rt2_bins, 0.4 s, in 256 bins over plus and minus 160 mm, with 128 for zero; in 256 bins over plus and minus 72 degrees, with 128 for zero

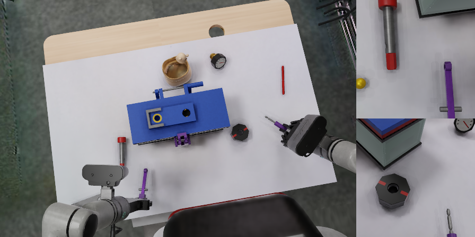R 240 -289 45, 42 22 -88, 70 -69 17, 11. L 115 144 55, 1 -27 -96, -21 -94 26, 15. Camera 155 35 984, 18 -3 -98, -17 -98 0

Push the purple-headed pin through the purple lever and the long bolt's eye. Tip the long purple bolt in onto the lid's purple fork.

0 113 198 138 106 104 176 255 143 58 159 157 152 148 255
